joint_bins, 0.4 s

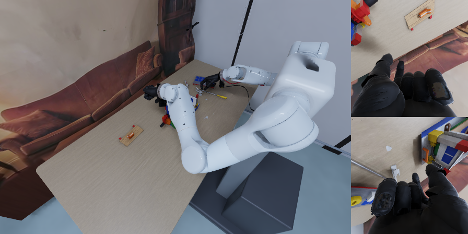R joints -101 -50 86 -105 -18 23 19, 450 -268 108, 33 84 -43, -73 52 45, 32, tips 5 -129 190, 5 -169 193, -6 -136 119, 4 -135 105, 26 -135 103. L joints 55 -65 -50 -94 80 14 -47, 593 122 209, 18 -27 -94, 98 11 15, 29, tips 15 134 191, 18 173 189, -2 143 106, 14 142 90, 40 133 86. Camera 75 610 843, 39 -54 -75, -81 -59 0

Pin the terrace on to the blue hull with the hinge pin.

99 114 141 114 122 137 100 86 128 128 128 128 128 128 128 128 128 128 128 128 128 128 128 132 142 119 140 116 112 151 86 128 128 128 128 128 128 128 128 128 128 128 128 128 128 128
